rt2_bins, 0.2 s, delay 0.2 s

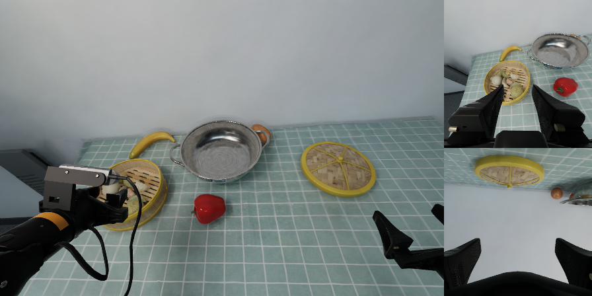R 185 -292 181, 97 3 -23, -5 100 -6, 99. L 246 286 203, 80 0 -60, -11 -98 -14, 52. Camera 28 27 548, 69 5 -72, -1 -100 -7

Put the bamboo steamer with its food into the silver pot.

0 128 128 128 128 128 128 0 152 118 99 126 160 132 192
